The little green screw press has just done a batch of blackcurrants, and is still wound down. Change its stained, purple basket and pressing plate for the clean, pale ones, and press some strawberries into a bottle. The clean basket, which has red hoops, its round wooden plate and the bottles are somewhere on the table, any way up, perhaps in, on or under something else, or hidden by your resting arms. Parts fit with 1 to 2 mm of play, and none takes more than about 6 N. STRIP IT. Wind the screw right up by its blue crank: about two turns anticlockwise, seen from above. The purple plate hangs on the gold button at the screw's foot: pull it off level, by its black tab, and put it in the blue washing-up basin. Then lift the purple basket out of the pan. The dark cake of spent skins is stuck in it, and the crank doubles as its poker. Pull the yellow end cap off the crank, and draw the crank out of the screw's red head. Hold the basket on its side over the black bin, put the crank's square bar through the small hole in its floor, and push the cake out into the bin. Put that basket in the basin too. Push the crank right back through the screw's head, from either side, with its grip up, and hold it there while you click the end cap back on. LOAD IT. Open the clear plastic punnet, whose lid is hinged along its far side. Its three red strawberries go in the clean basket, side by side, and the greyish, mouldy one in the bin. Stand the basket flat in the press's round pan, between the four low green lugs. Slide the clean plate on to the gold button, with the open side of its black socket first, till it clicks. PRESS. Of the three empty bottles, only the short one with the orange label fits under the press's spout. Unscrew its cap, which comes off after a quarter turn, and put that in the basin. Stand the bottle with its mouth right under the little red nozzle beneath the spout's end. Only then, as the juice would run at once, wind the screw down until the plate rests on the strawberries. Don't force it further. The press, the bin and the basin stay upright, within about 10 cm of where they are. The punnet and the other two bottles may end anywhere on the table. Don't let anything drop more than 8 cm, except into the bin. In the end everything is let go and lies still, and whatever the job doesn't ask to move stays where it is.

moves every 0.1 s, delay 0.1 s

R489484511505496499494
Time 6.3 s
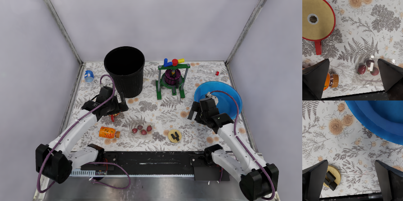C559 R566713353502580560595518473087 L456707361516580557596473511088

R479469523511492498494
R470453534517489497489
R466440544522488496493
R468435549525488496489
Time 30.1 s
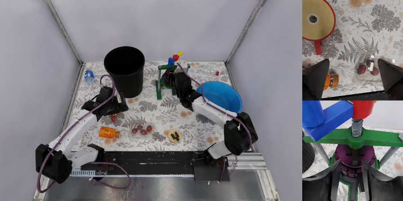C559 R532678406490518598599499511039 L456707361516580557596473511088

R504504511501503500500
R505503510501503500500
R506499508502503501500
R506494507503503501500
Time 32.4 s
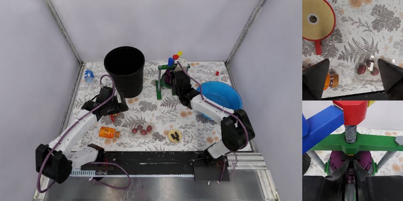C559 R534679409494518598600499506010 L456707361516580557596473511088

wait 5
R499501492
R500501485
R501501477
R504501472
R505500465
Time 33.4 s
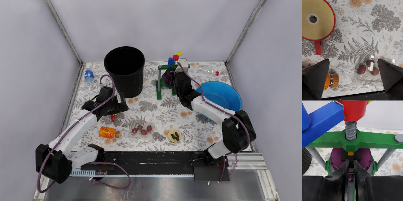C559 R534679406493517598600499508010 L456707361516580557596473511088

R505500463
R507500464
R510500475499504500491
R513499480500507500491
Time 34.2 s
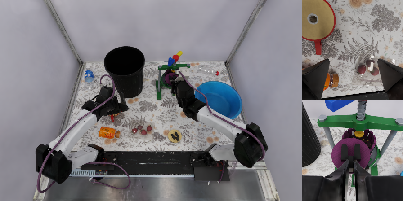C559 R532676392487515598599501514010 L456707361516580557596473511088

R515509486498507498491
R515510486497507497491
R515509486497507497491
R514508489497507497491
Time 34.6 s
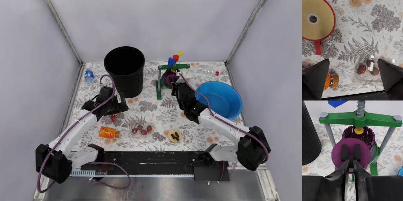C559 R532676389487515598599501513010 L456707361516580557596473511088

R514509491497507497491
R514510494497507497491
R514511495497507497491
R514510496498507498491
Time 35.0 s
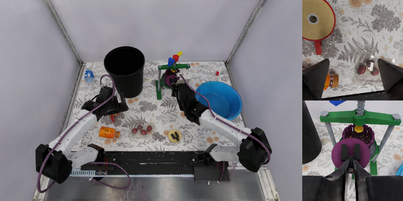C559 R532676388487516598599500513010 L456707361516580557596473511088

R513510496498507498491
R512508496498506498491
R509504498499505498491
R506501499500503499491
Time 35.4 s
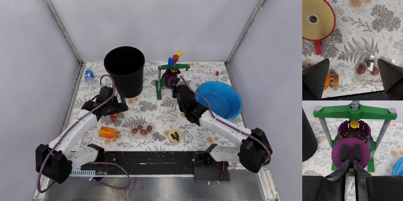C559 R535678387492518598600499508010 L456707361516580557596473511088

R503501500
hold
hold
R498499500
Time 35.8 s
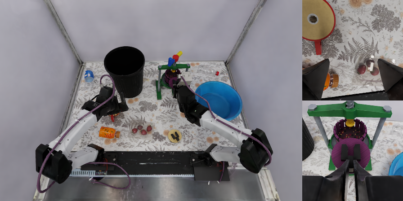C559 R536679387494518598600498506010 L456707361516580557596473511088

R498499500
R498499500
R498499501
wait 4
R514497502501499502491
R528495503501500504491
R541494503502499506491
R535491503502500505491
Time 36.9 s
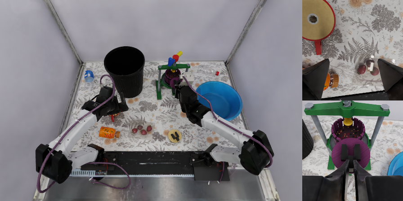C559 R543678387495517598600501505010 L456707361516580557596473511088

R531498502501498504491
R528507502499497503491
R535516503497497502491
R530511502498499502491
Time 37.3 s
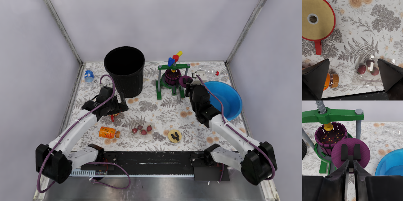C559 R555679388497516599600505502010 L456707361516580557596473511088

R525511502498498502491
R522516502498498501491
R530524503497499500491
R526519503
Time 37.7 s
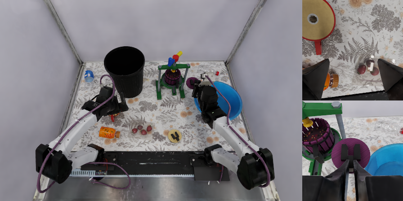C559 R565684389500520598600506499010 L456707361516580557596473511088

R523516504499500499491
R522515506499500499491
R528520507498501498491
R526519506498502498491
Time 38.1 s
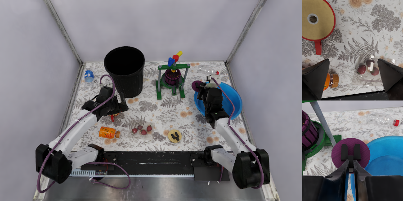C559 R574691389504523597600507495010 L456707361516580557596473511088

R524521505498501497491
R524521506499500497491
R531524508498502497491
R526519507499501497491
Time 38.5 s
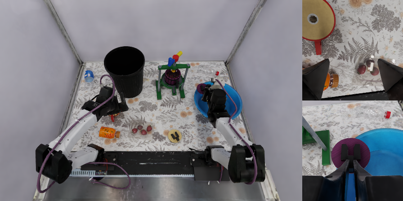C559 R584699390509529595599505489010 L456707361516580557596473511088

R524518507499501497491
R525516507500500497491
R532521508499502496491
R526518506499501497491
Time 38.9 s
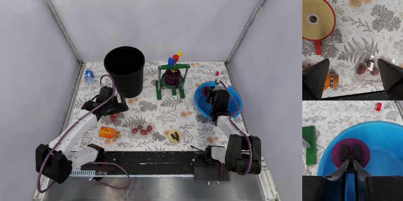C559 R592707391513533594599504485010 L456707361516580557596473511088

R525518506499501496491
R526517507500500496491
R533521508499502496491
R527518506499501496491
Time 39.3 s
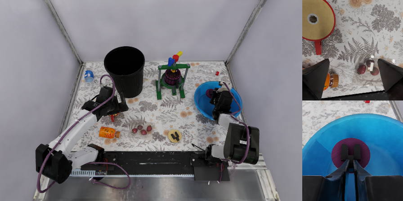C559 R601715392518537591598501480010 L456707361516580557596473511088

R523516506500501496491
R519512507502499496491
R520513507502500496491
R519514506501500497491
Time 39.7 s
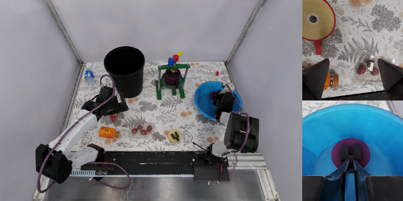C559 R608722393521540589597499477010 L456707361516580557596473511088

R513506505502500497491
R508504506503499497491
R506503505503498497491
R505505504502498498491
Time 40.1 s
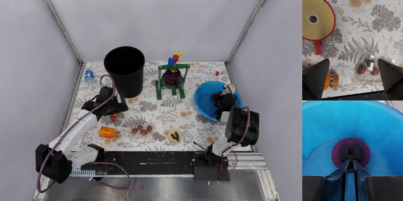C559 R610726394523540589597498476010 L456707361516580557596473511088

R504507502
R503507502
R503507501502499498491
R503509501
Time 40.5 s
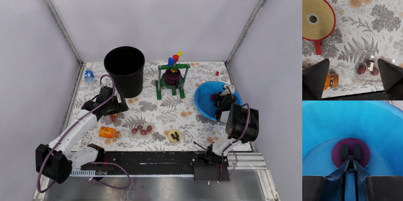C559 R611728394522539589597498476010 L456707361516580557596473511088

R503507500
R502506499
R502506497
R502506497498499499521
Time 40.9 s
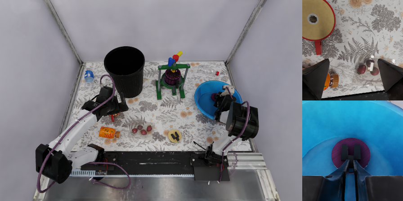C559 R611728395523537590597498476010 L456707361516580557596473511088

R502506497498499499521
R502506497498499499519
R501505497
R501504498
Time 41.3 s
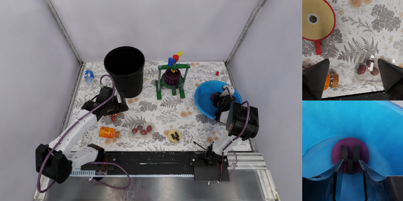C559 R612729394523538590597497476029 L456707361516580557596473511088

R500502499
hold
hold
hold
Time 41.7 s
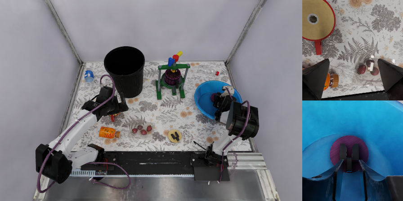C559 R612730394522538590597497477029 L456707361516580557596473511088

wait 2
R498487493 L514487507507504500495
R497474486 L527474513513507500495
R493461482500499502500 L539461520520510500490
R490452482499498504500 L544450528525510499493
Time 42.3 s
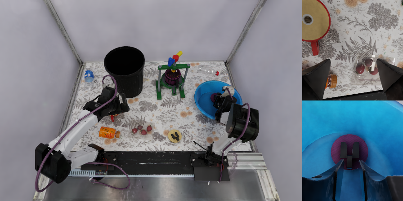C559 R611723392523536590597497477029 L462705361520578560596474503082

R482461491493494511500 L543444534528509499490
R474473499487490519500 L542444535528509499494
R472481507485488523500 L539446533527508499490
R470487505484488524500 L536448532526508499494
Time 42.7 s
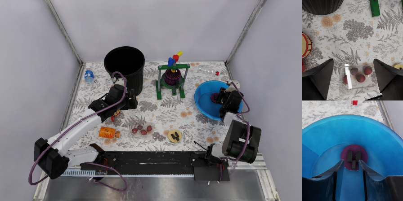C559 R608710392515537592599501483029 L474694366528565571595473487072

R471493500485490522500 L530453528523506499495
R471493500486490522506 L530453526522506499494
R471490502486490523506 L531452525523507499494
R473488503488491521505 L530453524521506498500
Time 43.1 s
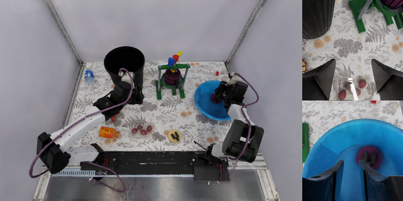C559 R601704396496548588598519494034 L485684373535551579594478473062

R472483504488490521500 L532452524522507498494
R471482503488490521500 L532450524523507497494
R472483503489490521500 L531452522522507497495
R471482503489490521505 L532450521522507497494
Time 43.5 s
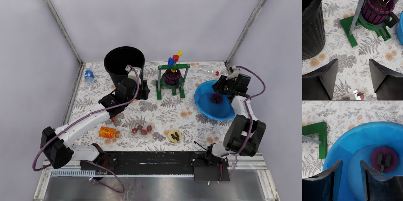C559 R597699399483551584595532500035 L493678377541540582591482463056

R469481502488489522505 L534447521523508497495
R470480502489490520500 L532448520522508497500
R468477503489489521500 L533448519522508497500
R467477501488489521500 L534448518522509497500
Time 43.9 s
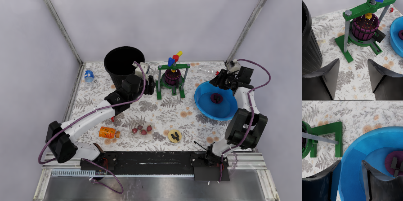C559 R592693403467553578588548505039 L502668383548525584588490453051

R468478501488489521500 L534450516521509497500
R464475502487488523500 L537454518520510496500
R461472502486486525500 L539459521520510496500
R459467503485485527506 L536471524516508496500
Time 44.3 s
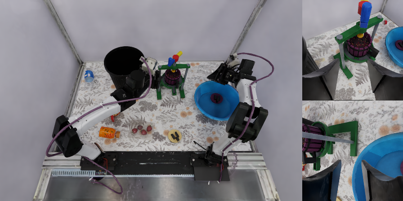C559 R586687408451551571578562509039 L511661389554513583584497446051

R457465503485484528506 L532482524512506497500
R456464500484484529506 L521485515509504497500
R456463499483483530500 L512481509507503496500
R457462499483483530500 L505476503507502495500
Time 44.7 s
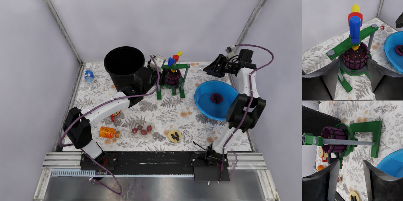C559 R578679414432543559561578513046 L519663394557510582582501443051

R458461499482483530500 L503473502507502495500
R458461497482483530500 L503475502506502495500
R458459497481483530500 L502477502506502496500
R459458497481483530500 L502480502505501496500
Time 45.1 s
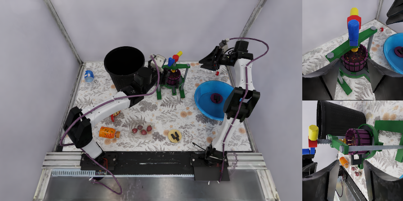C559 R569670420416531545540590513046 L520660395558506581581500442051

R461457497481483530500 L500487502503501498500
R470465493484486523500 L499495502
R473469493485487521500 L498499501
R475470496488489518500 L498502501
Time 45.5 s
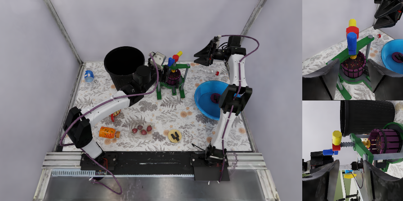C559 R560663422407517532520598507046 L520656395559502581581500441051

R475472497489489518500 L499503500
R479477497491491514500 L499503500
R479474494496493510500 L499503500
R482466490502494507500 L499503500
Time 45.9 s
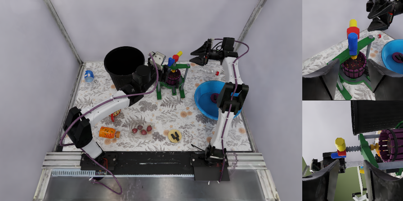C559 R555667426404507525505600492046 L520656395559502581581500441051

R483462488506495504500 L499503500
R483464488507495503500 L500503499
R483471489505496502500 L500502499
R483478490502497502500 L500503499
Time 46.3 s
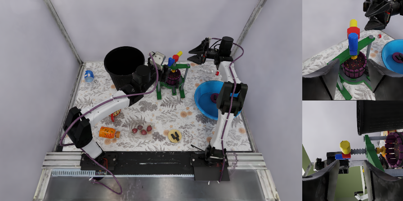C559 R552663426403503523502600497046 L520656395559502581581500441051

R484481491 L500502499
R487481491 L500502499
R490480492
R492482492
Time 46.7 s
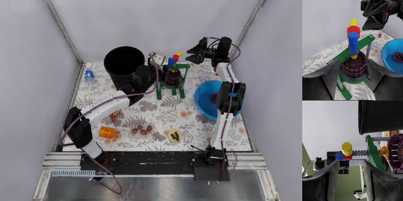C559 R550662426402502522501600498046 L520656395559503581581500441051

R493483492
R493484492
R493484492
R494485493
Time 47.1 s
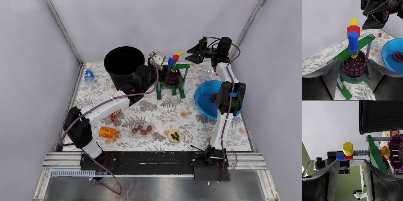C559 R549661425402501521501600498046 L520657395559503581581501441051

R495488494
R498494497
hold
R501505503497500500500
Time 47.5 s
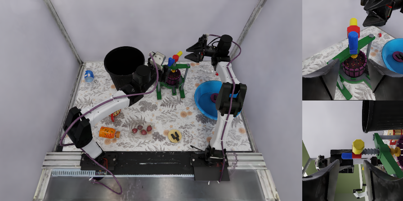C559 R548657423402501520501600500046 L520657395559503581581501441051

R501505503
R501505503
R501503503
R501502503
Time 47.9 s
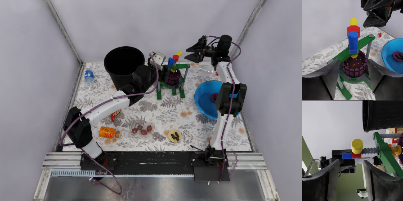C559 R548658423402502520501600495046 L520657395559503581581501441051

R501502503
R501502503
R501502503
R500504502
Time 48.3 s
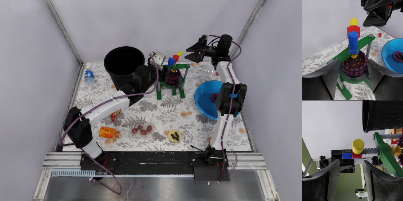C559 R548657423402502520501600498046 L520657395559503581581501441051

R500505502
R500505502
R500503501
hold
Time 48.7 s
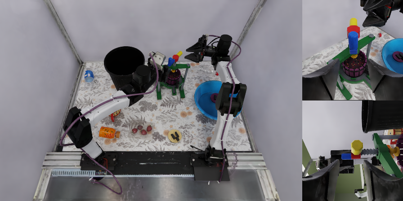C559 R548658424402502520501600498046 L520657395559503581581501441051

hold
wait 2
R491501503 L507503509501500499493
R482503508 L514505518501500499493
R483503508 L514505518501500499495
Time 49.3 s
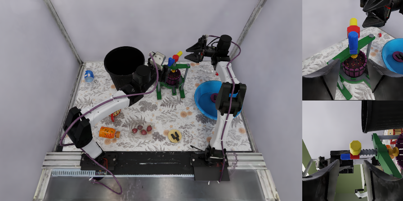C559 R547658424402502520501600498046 L520657396559503581581501441045

R481504509 L517506523501500499495
R485505508 L515503522
R488503508 L513497521502500498500
R489503507 L512496520502500498500
